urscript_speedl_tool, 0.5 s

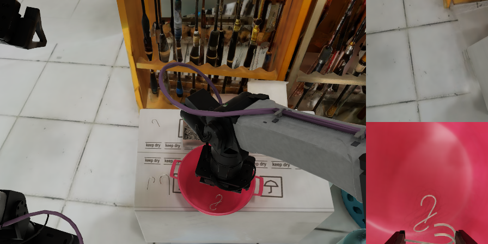R 82 605 272, 4 100 5, 95 -2 -30, 28. L -298 364 447, 11 88 47, 97 2 -25, 90. Camera 676, 0 82 58, 100 0 0

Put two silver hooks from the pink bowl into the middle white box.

speedl(in_tool([0.001, -0.001, 0.000, 0.00, 0.01, 0.00]), a=5) # right
rq_move(207) # right
speedl(in_tool([0.000, 0.000, 0.000, 0.00, 0.00, 0.00]), a=5) # left
rq_move(0) # left
